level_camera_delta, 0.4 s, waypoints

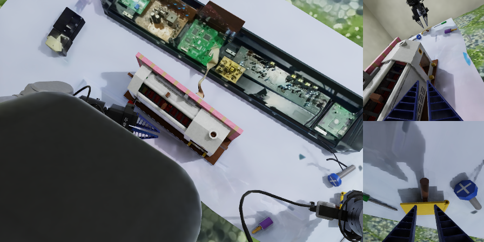R 466 925 -93, 6 100 2, 17 -3 98, 31. L -74 874 121, 94 18 -29, -34 47 -82, 15. Camera 989, 0 98 18, 100 0 0

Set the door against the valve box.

R499502496499500500501 L500500500500500500501
